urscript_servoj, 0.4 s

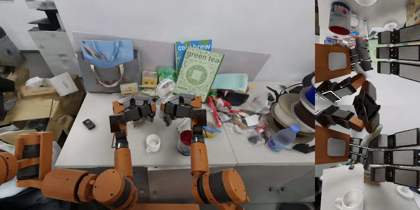R joints 104 -99 -129 -106 -60 58 127, 479 -20 240, 4 100 -2, -59 4 81, 11, tips -134 -61 123, -116 -78 115, -87 -99 113, -67 -126 102. L joints -130 -96 -2 102 51 -114 19, 474 16 239, 14 -99 6, 64 4 -76, 35, tips -134 61 127, -131 104 125, -106 129 125, -82 154 114. Torso joints 607. Base. Head 0 46. Camera 85 1 656, 69 0 -72, 1 -100 1
servoj([1.8126, -1.7273, -2.2593, -1.8453, -1.0531, 1.0080, 2.2190]) # right
rq_move(230) # right
set_thumb([-0.134, -0.061, 0.123]) # right
set_index([-0.116, -0.078, 0.115]) # right
set_middle([-0.087, -0.099, 0.113]) # right
set_ring([-0.067, -0.126, 0.102]) # right
servoj([-2.2633, -1.6705, -0.0271, 1.7853, 0.8923, -1.9912, 0.3375]) # left
rq_move(180) # left
set_thumb([-0.134, 0.061, 0.127]) # left
set_index([-0.131, 0.104, 0.125]) # left
set_middle([-0.106, 0.129, 0.125]) # left
set_ring([-0.082, 0.154, 0.114]) # left
set_torso([0.607])
set_base([0.000, 0.000, 0.0000])
set_head([0.0000, 0.8034])

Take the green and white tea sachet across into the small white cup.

rq_move(233) # right
set_ring([-0.068, -0.126, 0.102]) # right
servoj([-2.2637, -1.6837, -0.0296, 1.7701, 0.8922, -1.9875, 0.3380]) # left
rq_move(182) # left
set_index([-0.132, 0.104, 0.125]) # left
set_middle([-0.107, 0.130, 0.125]) # left
set_ring([-0.082, 0.153, 0.114]) # left
set_base([0.000, 0.000, -0.0002])
set_head([0.0003, 0.8020])
